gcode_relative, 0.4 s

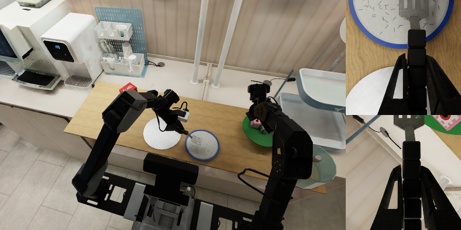R 488 -307 239, 63 -36 -69, -30 71 -64, 16. L 346 34 145, -6 -61 -79, -100 9 0, 16. Camera -95 -41 904, 56 15 -82, 26 -97 0

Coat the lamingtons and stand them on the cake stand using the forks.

T1 G91 G1 X-20.6 Y-2.8 Z3.3 A0.0 B0.0 C0.0 S0.0
T2 G91 G1 X0.0 Y0.0 Z0.0 A0.0 B0.0 C0.0 S0.0
